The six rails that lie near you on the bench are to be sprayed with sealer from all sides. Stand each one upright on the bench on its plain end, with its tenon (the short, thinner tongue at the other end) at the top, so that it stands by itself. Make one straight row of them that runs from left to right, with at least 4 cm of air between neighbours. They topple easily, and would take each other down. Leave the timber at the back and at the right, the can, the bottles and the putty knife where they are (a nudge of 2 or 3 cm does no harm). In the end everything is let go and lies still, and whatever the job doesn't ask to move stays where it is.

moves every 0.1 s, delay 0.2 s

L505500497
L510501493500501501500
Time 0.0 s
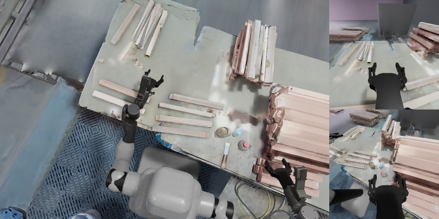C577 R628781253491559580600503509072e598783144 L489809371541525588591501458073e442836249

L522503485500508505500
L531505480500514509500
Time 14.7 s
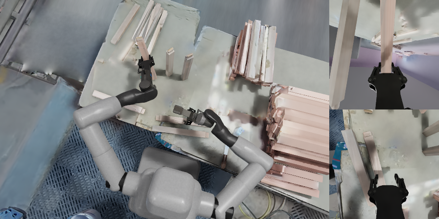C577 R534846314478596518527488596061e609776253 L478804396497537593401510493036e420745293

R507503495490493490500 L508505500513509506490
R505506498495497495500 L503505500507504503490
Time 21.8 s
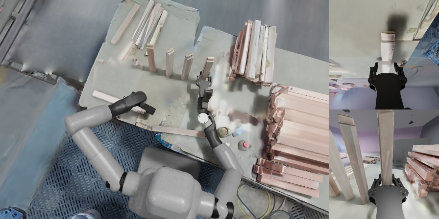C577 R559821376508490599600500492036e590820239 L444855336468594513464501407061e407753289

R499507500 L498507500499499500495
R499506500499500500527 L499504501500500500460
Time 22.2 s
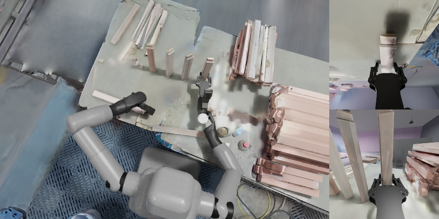C577 R559822376508491599600500492038e590820239 L443858336468594512465500407045e408755289

R500504500500500500506 L500501500500500500465
R499505495 L500496501500499499465
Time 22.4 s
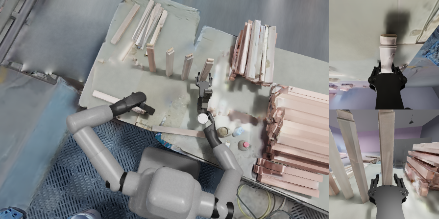C577 R559822376508490599600500492060e589821239 L443858336468594512464500407036e408755289

R499504490 L500492501500499499465
R494500482 L501481505501496495490
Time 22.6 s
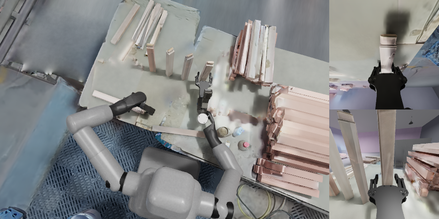C577 R559822376508490599600500492061e590821238 L443858336468594512465500407036e408754289

R489499478498499499500 L502472510501494490490
R471502479494495498500 L503460525503489481490
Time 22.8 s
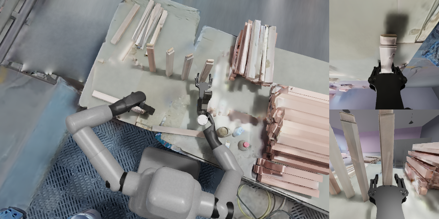C577 R558822372508490599600500492061e591821235 L444854336472595510467501405036e405753287

R459504481490492497500e498507490 L503452537504484475490
R446509482486487495500e495506495 L502447548505482473490
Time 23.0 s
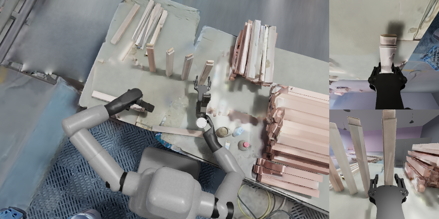C577 R554822369506494600600498494061e592822234 L445849339482598509473504404036e402753284

R440512482483484494500 L504446552505482473490
R441515478482482492500 L504446554505482473490
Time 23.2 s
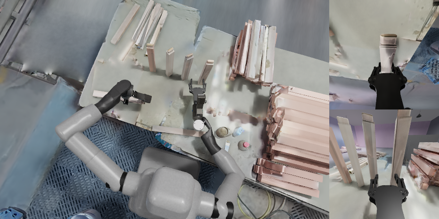C577 R543824365497505600600494503061e592823233 L446838348500599510487510401036e398754280

R442517474483480491500 L504447556505482473490
R453519467483479490500 L505451555506482474490
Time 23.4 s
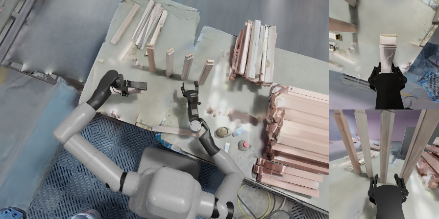C577 R530828361485519597598490517061e592822234 L448827358519597514501514401036e397754279

R462520463484478490500e509492503 L506454554507483475490
R473519458485477491500e515490499 L508460550507483474490
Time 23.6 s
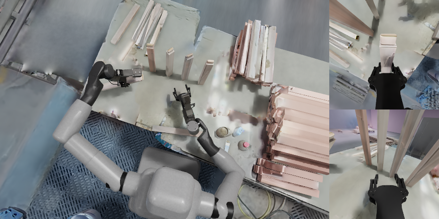C577 R520832354472533590593486534061e593820236 L449817369535591522518516403036e397754280

R481519454485477491500 L508465548507483474490
R494516451487477491500 L507473543507483475490
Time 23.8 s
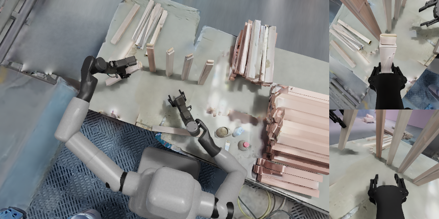C577 R513837345460545580585485551061e596818236 L452808380549582531532516407036e398756282

R500515448488476492500 L508478539508483475490
R512514446489475493500 L507487533508484474490
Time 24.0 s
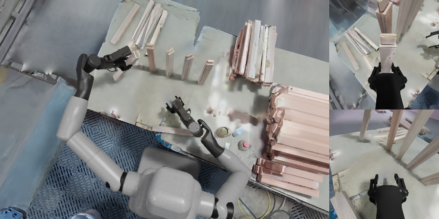C577 R510840334450555567573486567061e602813236 L454801389558569542547514413036e399758282

R518511445489473494500 L505493529509484474490
R528508447491473495500e530468484 L503502518506487480490
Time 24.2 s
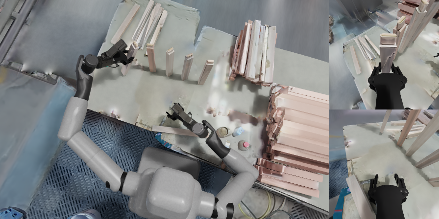C577 R511843322441563551558490581061e609806235 L456797397565554554559509420036e398762282

R533506448492474496500e525473481 L502506509504491486490
R534504457494478498500 L501504504503496493490
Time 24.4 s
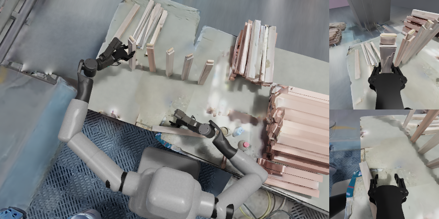C577 R516844311434568533540494592061e615799232 L457797402566540563568503427036e397766281

R532502466496481499500 L500503500
R524503480497490499500
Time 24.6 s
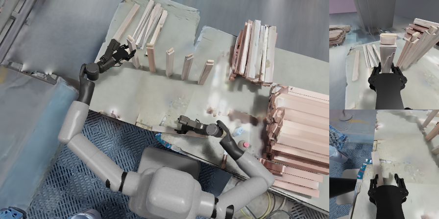C577 R524844299430570515519498598061e621793228 L457799403566535566571501429036e396768280

R515503491499497499500 L500498500
R506503496 L500498500
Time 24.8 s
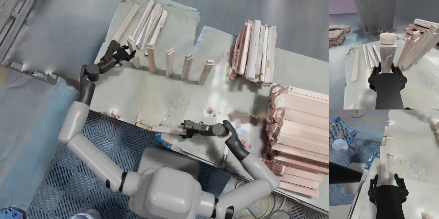C577 R527845296430570510514500599061e622791226 L457799403566535566571501429036e396768280

R503503498 L499497500
R501502498 L499498500
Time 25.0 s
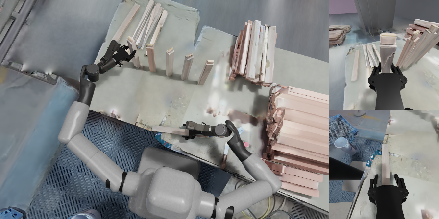C577 R529845295430571510513499599061e623791225 L457799403566535566571501429036e396768280

R501502499
R501502499
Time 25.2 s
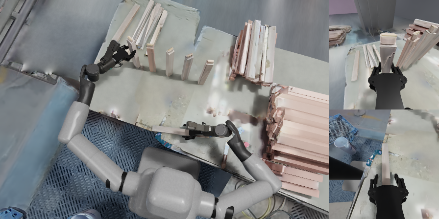C577 R529845295430571510513499599061e623791225 L457799403566535567571501429036e396768280

R500502499
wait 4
R499507501 L500504500
R497513502 L500509500
R494518501 L499513499
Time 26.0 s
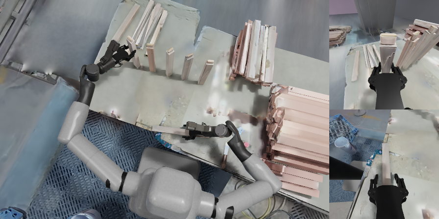C577 R529846295430571510513499599061e623791225 L457798403566534567571501429036e396768280

R493520501 L498514499
R493519500 L499511500
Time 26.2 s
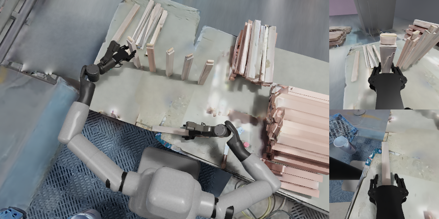C577 R528851295430571510513499599061e622793226 L457801402566534567571501429036e396769280

R494516500 L499509500
R496510500499500500495 L499507500
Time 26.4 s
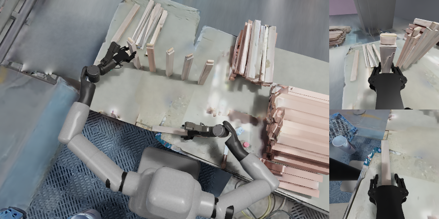C577 R527854295430571509513500599061e621794227 L457802402566534567571501429036e396769280

R497506500499500500495 L500507500
R498503501500500500460 L500506500499500500526
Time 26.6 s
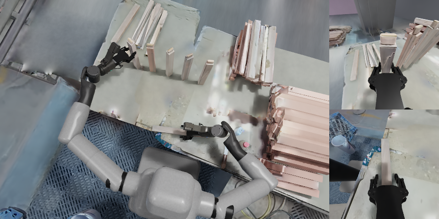C577 R526857295430571509513500599058e620795227 L457803402566534567571501429036e396769280

R499503500500500500460 L500506500499500500526
R499501500500500500460 L500506500499500501523
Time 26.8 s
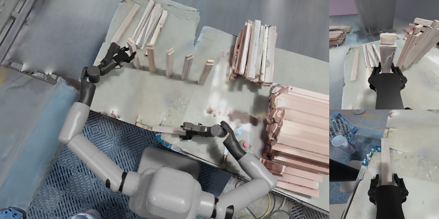C577 R526857295430571509513500599040e620795228 L457803402566533567571500429046e396769280

R499500500500500500466 L500505500499500501507
R499495500500499500465 L497503497
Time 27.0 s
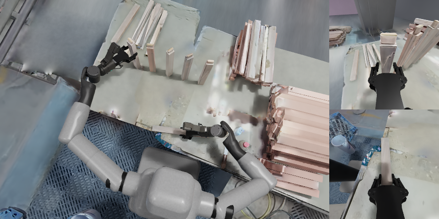C577 R526857295430571509513500599036e620796228 L457803402567533567571500429060e396770280

R499490500501499500465 L493503494
R497477505504497496490e499497506 L485500491499504500500
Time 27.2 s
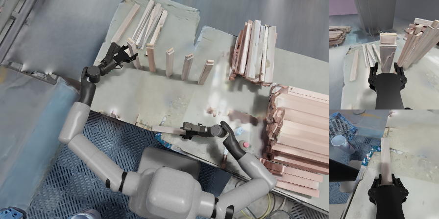C577 R526857295430571509513501599036e620795228 L457804402566534567571500429061e395769280

R495465510508494492490e497493513 L480499490498508500500
R492454524514488487490 L466497499499505501500
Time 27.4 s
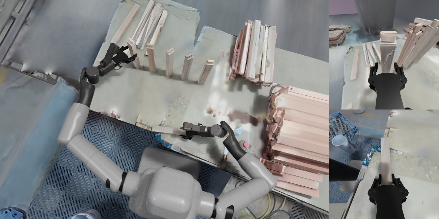C577 R526855295433574508511499599036e620795229 L455804400569534564568499427061e395769279

R494453532518483482490 L460496507500503501500
R504456539519481480490 L459495503501497501500
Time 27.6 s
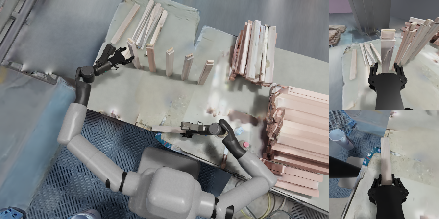C577 R525844301441580510499486599036e618790236 L447802399573535560564499423061e396769280

R515463541518481479490 L458494497502490501500
R528468544517482480490 L460495487501492501500
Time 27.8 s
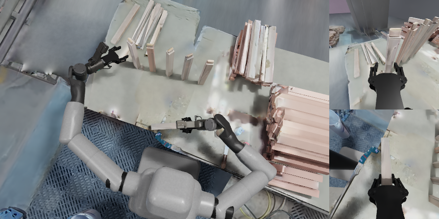C577 R526836309452587514482475595036e615782244 L439801400570534563567500426061e394769277

R536471544516482480490 L464496481499496500500
R547474544516482480490 L473497487
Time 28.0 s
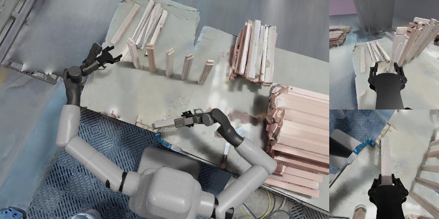C577 R530832315460590517468469590036e614777248 L432800398567534566570501429061e391768274

R551476543516482481490 L480498493
R556478543515483481490e501469499 L491500497
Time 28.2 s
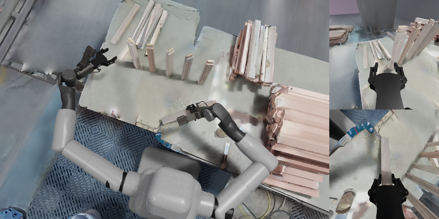C577 R543826326473593525447464577036e613769250 L426799394566534567571500430061e388768270

R559479543514484482490e502471497 L495501499
R561479545515485481490 L499502500
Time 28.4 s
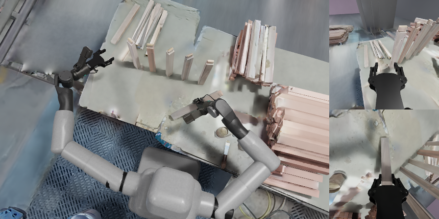C577 R554822335482593532432465565036e613764250 L424799394566534567571500430061e388768270

R560479545515486480490 L499502500
R551479545515486479490
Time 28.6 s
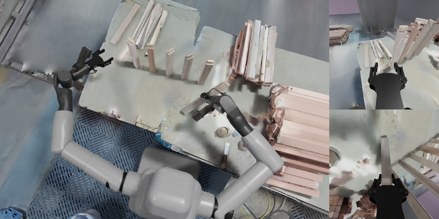C577 R567818344492591540421469553036e613760250 L424799394566534567571500430061e388768270

R545478546516487479490 L499502500
R529483542515489479490
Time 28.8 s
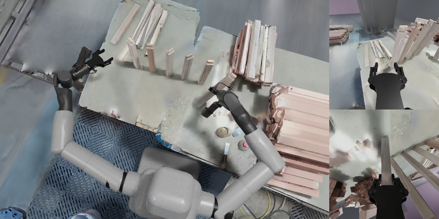C577 R578814354501586551411478541036e612758250 L424799394566534567571500430061e388768270

R519487537515491478490
R505496525511492483490
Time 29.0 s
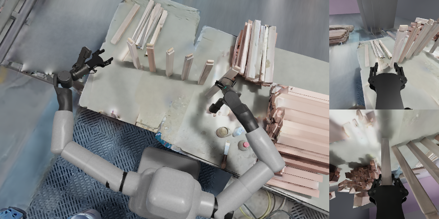C577 R584810363511579561406488532036e611757251 L424799394566534567571500430061e388768270

R500503514507495488490
R497506506503498494490e498508503
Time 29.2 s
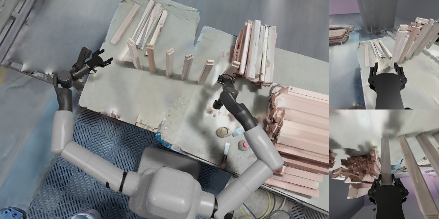C577 R586810367517573567404497527036e610757253 L424799394566534567571500430061e388768270

R496506501e500509502
R497501500
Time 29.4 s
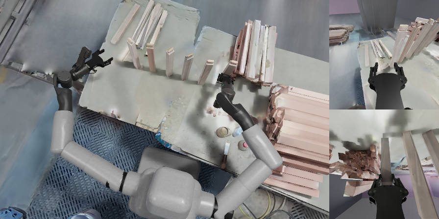C577 R585812368519571568403500526036e610759253 L424799394566534567571500430061e388768270

R498498501
R499498501
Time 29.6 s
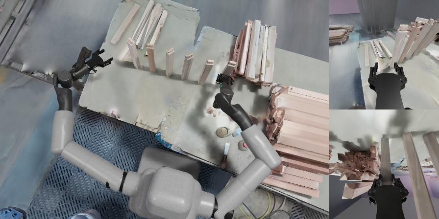C577 R585812368519571568403500526036e609760253 L424799394566534567571500430061e388768270

R499498501
R499498501
